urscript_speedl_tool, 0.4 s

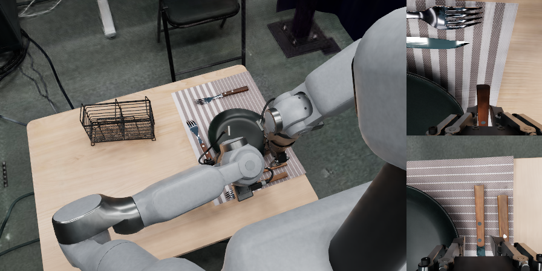R 188 969 527, -4 99 13, 32 14 -94, 32. L 17 978 533, -22 84 49, -91 0 -41, 15. Camera 1036, -1 84 54, 100 1 0

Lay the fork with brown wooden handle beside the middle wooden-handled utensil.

speedl(in_tool([0.000, 0.000, 0.000, 0.00, 0.00, 0.00]), a=5) # right
rq_move(161) # right
speedl(in_tool([0.000, 0.000, -0.002, 0.00, 0.00, 0.00]), a=5) # left
rq_move(255) # left
